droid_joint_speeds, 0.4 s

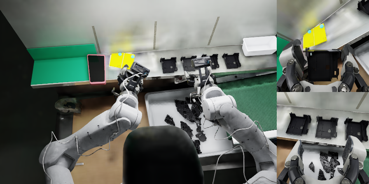R joints -32 -34 53 -118 -36 37 58, 561 -243 432, 91 11 -39, 12 -99 2, 86. L joints 23 -70 -35 -108 78 24 -75, 568 28 438, 93 -16 -33, -31 -82 -48, 78. Camera 7 25 1315, 47 -2 -88, -8 -100 -2

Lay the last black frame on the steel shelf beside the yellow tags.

[0.00, 0.00, 0.00, 0.00, 0.00, 0.00, 0.00, 0.29, -0.43, -0.95, -0.32, 1.39, -0.12, 0.47, -0.17, 0.69]
